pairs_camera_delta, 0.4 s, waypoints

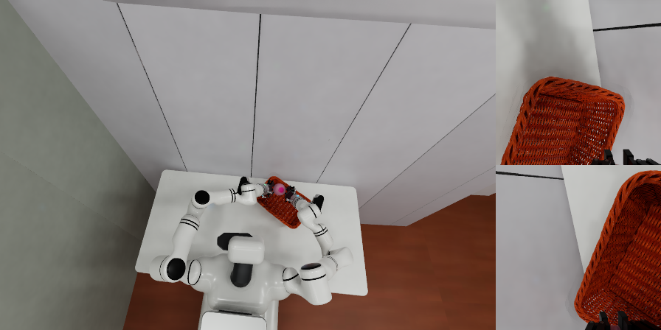R 206 141 1374, -15 -16 98, -27 96 11, 17. L 131 120 1382, 39 1 92, 27 -96 -11, 17. Camera 1444, 1 -48 -88

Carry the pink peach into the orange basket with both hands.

R: position x=+1 y=+28 z=+48 rotation rx=-3.3 ry=-1.6 rz=+0.0 grip=-1 | L: position x=+7 y=+28 z=+48 rotation rx=-3.1 ry=-1.1 rz=+0.4 grip=-1
